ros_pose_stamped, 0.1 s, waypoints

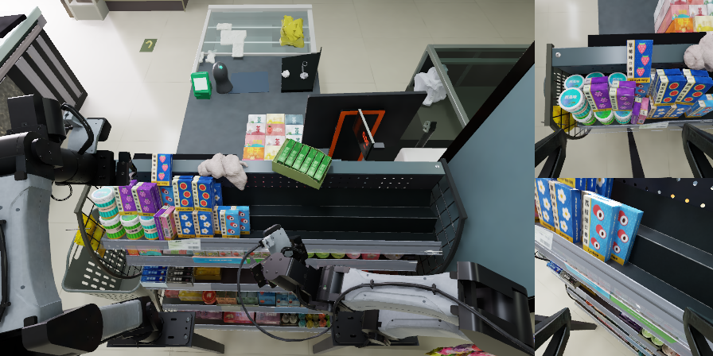R 172 -20 89, 66 45 -61, 54 -84 -3, 98. L 277 323 312, 51 -1 -86, -2 -100 0, 98. Camera -80 -27 825, 54 1 -84, -1 -100 -2
right_pose: {position: {x: 0.1716, y: -0.0203, z: 0.0885}, orientation: {x: -0.861, y: -0.249, z: -0.421, w: 0.137}}
right_gripper: {position: 0.0975}
left_pose: {position: {x: 0.2774, y: 0.3227, z: 0.3120}, orientation: {x: 0.965, y: -0.009, z: 0.262, w: 0.004}}
left_gripper: {position: 0.0978}

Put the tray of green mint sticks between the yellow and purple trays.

right_pose: {position: {x: 0.2286, y: -0.0685, z: 0.2136}, orientation: {x: -0.807, y: -0.403, z: -0.387, w: 0.193}}
right_gripper: {position: 0.0981}
left_pose: {position: {x: 0.2775, y: 0.3226, z: 0.3131}, orientation: {x: 0.965, y: -0.010, z: 0.263, w: 0.005}}
left_gripper: {position: 0.0981}
